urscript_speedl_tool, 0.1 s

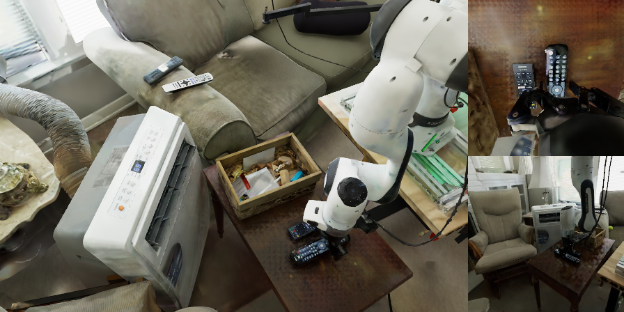R 280 1003 400, 2 100 1, 42 1 -91, 70. Camera 1023, 0 80 60, 100 0 0

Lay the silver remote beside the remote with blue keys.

speedl(in_tool([-0.001, -0.020, -0.151, 0.00, 0.00, 0.00]), a=5)
rq_move(54)
